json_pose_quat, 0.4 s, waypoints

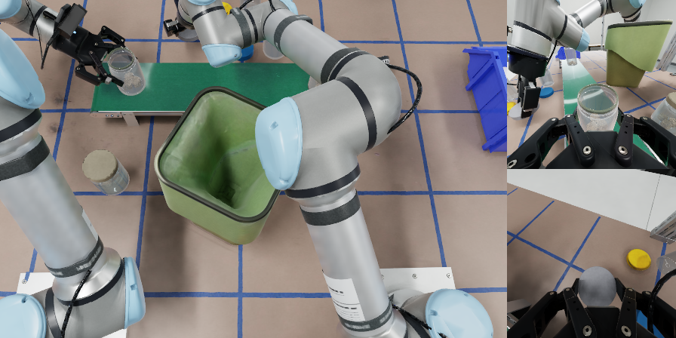R 775 140 68, 43 21 -88, 44 -90 0, 72. L 584 269 129, -31 -84 -45, -94 34 0, 72. Camera 0 -5 926, 38 -3 -93, -2 -100 3
{"right": {"position": [0.775, 0.140, 0.068], "rotation": [0.057, -0.945, -0.217, -0.240], "gripper": 0.072}, "left": {"position": [0.584, 0.269, 0.129], "rotation": [0.431, 0.488, -0.698, 0.299], "gripper": 0.072}}

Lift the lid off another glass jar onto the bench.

{"right": {"position": [0.798, 0.107, 0.018], "rotation": [0.042, -0.956, -0.165, -0.238], "gripper": 0.032}, "left": {"gripper": 0.031}}
